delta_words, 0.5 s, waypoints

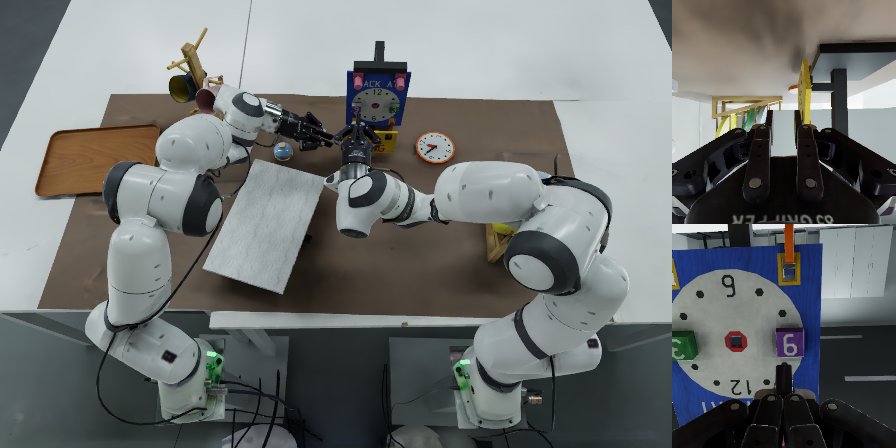R 56 891 760, 6 -2 100, -100 -4 6, 1. L -27 1033 798, 88 47 -7, 8 -1 100, 24. Camera 1145, 0 90 44, 100 0 0

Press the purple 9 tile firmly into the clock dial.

R left 7 down 9 away 21 tipright 1 close 1 L right 0 ccw 1 close 1
